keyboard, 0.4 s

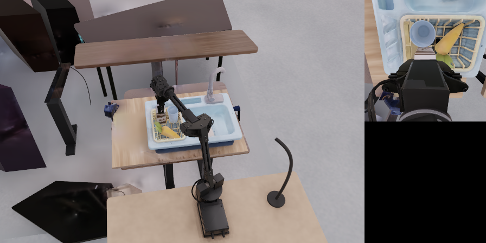R -87 989 892, 0 100 1, 16 1 -99, 38. Camera 1146, 0 77 64, 100 -1 0

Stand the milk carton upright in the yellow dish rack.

> f9 x38
